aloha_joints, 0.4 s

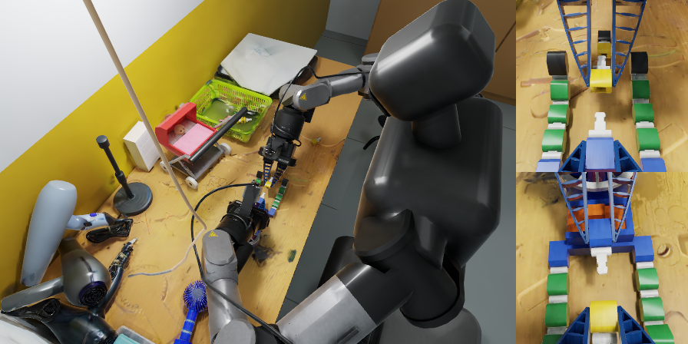R joints -43 -57 44 -106 88 -60 41, 338 -43 56, -2 67 -74, 100 3 0, 18. L joints -43 62 -63 -97 -39 -36 4, 335 34 52, 5 -90 -44, -100 -6 1, 18. Camera 118 469 866, 27 -53 -81, -89 -45 0
[-0.759, 1.082, -1.094, -1.699, -0.679, -0.635, 0.078, 0.18, -0.747, -0.991, 0.760, -1.852, 1.532, -1.039, 0.711, 0.18]

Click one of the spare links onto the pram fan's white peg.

[-0.759, 1.082, -1.094, -1.699, -0.679, -0.635, 0.078, 0.00, -0.761, -0.965, 0.765, -1.826, 1.527, -1.059, 0.683, 0.00]
